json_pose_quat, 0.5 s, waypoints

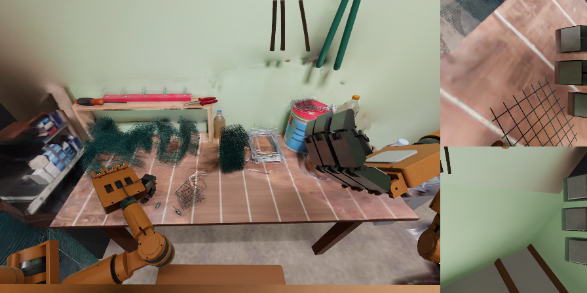R 419 -263 399, 78 31 54, 61 -55 -57, 70, tips -134 -46 137, -172 -125 131, -150 -155 129, -126 -181 116. L 446 336 17, -13 0 -99, 2 100 0, 65, tips -130 53 135, -168 137 121, -133 156 126, -105 178 117. Base. Head 0 43. Camera 84 2 627, 73 0 -68, 0 -100 0
{"right": {"position": [0.419, -0.263, 0.399], "rotation": [0.466, -0.471, 0.089, -0.744], "gripper": 0.070, "thumb": [-0.134, -0.046, 0.137], "index": [-0.172, -0.125, 0.131], "middle": [-0.150, -0.155, 0.129], "ring": [-0.126, -0.181, 0.116]}, "left": {"position": [0.446, 0.336, 0.017], "rotation": [0.063, -0.012, -0.998, -0.001], "gripper": 0.065, "thumb": [-0.130, 0.053, 0.135], "index": [-0.168, 0.137, 0.121], "middle": [-0.133, 0.156, 0.126], "ring": [-0.105, 0.178, 0.117]}, "base": [0.000, 0.000, 0.000], "head": [0.000, 0.751]}

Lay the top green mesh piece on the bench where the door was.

{"right": {"thumb": [-0.134, -0.047, 0.136]}, "left": {"position": [0.443, 0.338, 0.022], "rotation": [0.073, -0.011, -0.997, -0.006], "gripper": 0.063, "thumb": [-0.131, 0.054, 0.134], "index": [-0.165, 0.134, 0.123], "middle": [-0.132, 0.155, 0.126]}}
